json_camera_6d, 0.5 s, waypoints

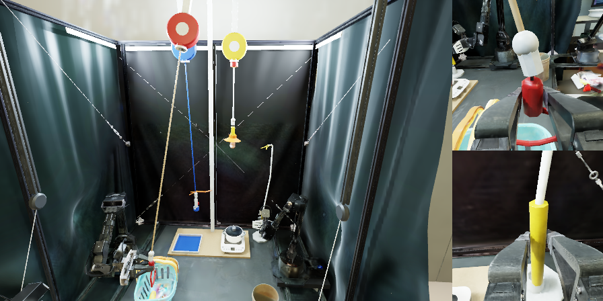R 246 456 1469, 6 -20 98, 100 4 -5, 18. L -319 498 941, 99 -1 11, 11 32 -94, 20. Camera 1026, 1 -96 -28
{"right": {"position": [0.246, 0.456, 1.469], "rotation": [0.025, -0.980, -0.198, 0.998, 0.037, -0.053], "gripper": 0.018}, "left": {"position": [-0.319, 0.498, 0.941], "rotation": [0.022, -0.948, -0.317, 0.112, 0.317, -0.942], "gripper": 0.020}}

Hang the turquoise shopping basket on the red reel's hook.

{"right": {"position": [0.246, 0.457, 1.476], "rotation": [0.034, -0.978, -0.204, 0.997, 0.047, -0.057], "gripper": 0.000}, "left": {"position": [-0.320, 0.498, 0.941], "rotation": [0.020, -0.948, -0.317, 0.109, 0.317, -0.942], "gripper": 0.000}}
